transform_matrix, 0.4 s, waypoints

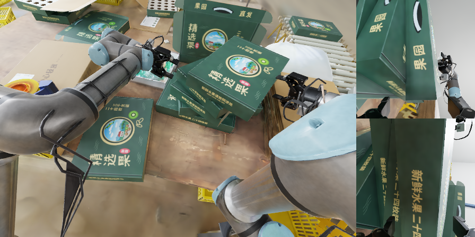R 517 -527 311, 85 38 -36, 28 25 93, 88. L 648 -117 308, -43 -87 -25, -23 -17 96, 87. Camera 77 3 767, 56 -16 -81, -16 -98 8
right matrix: -0.440 0.276 0.855 0.517 0.891 0.251 0.378 -0.527 -0.110 0.928 -0.356 0.311; gripper: 0.088
left matrix: 0.873 -0.226 -0.432 0.648 -0.471 -0.167 -0.866 -0.117 0.124 0.960 -0.252 0.308; gripper: 0.087

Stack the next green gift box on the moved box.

right matrix: -0.458 0.277 0.844 0.555 0.883 0.249 0.398 -0.511 -0.100 0.928 -0.359 0.295; gripper: 0.087
left matrix: 0.849 -0.226 -0.477 0.654 -0.516 -0.167 -0.840 -0.116 0.111 0.960 -0.258 0.309; gripper: 0.088
